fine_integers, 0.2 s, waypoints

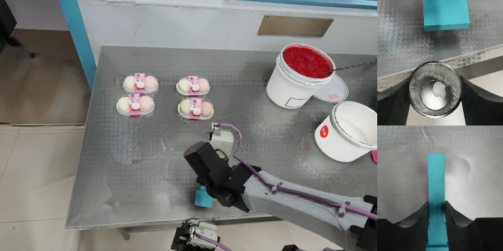R 282 -154 60, 69 -12 -72, -19 -98 -3, 20. L 135 -105 -1, 92 -24 -31, -26 -96 -5, 59. Camera 15 -6 698, 56 -14 -82, -8 -99 11
28226,-15399,5961,28521,-2958,11572,1966,13478,-10522,-147,24283,-3671,17637,5892

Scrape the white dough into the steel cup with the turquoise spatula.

29668,-18152,4635,29294,-904,10298,0,12416,-9881,3298,23975,-3339,17648,4008
